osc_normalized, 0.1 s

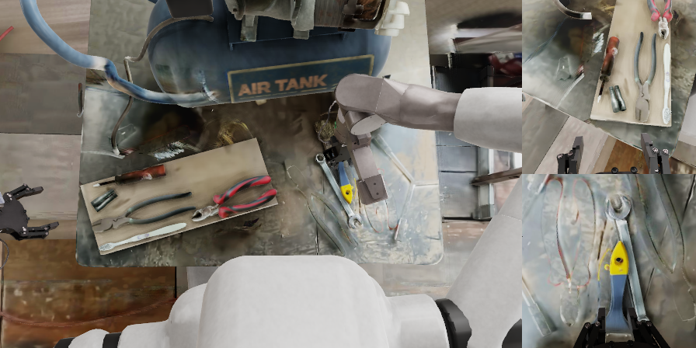R 304 -181 35, -18 -3 -98, -15 99 0, 26. L 256 423 124, 26 -66 -71, -93 -37 1, 70. Camera 104 15 1100, 18 -2 -98, -10 -99 0

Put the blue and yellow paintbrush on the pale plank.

[0.001, -0.003, -0.025, 0.000, 0.000, 0.000, 0.23, 0.000, 0.000, 0.000, 0.000, 0.000, 0.000, -1.00]
